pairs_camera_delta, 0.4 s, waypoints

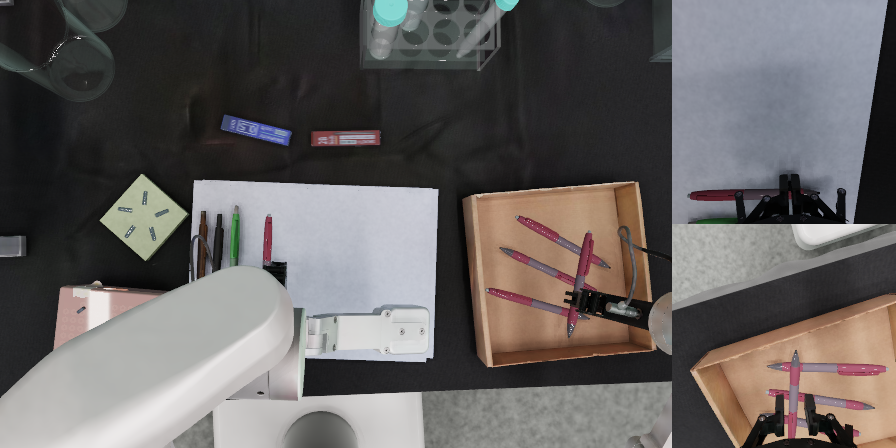R 294 91 541, -1 4 100, -97 -23 0, 19. L -68 91 566, -2 3 100, -4 100 -3, 3. Camera 594, 2 -4 -100

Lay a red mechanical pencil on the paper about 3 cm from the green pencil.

R: position x=+0 y=+0 z=+0 grip=+1 | L: position x=-2 y=+2 z=+9 rotation rx=-0.2 ry=-0.1 rz=+0.0 grip=-3
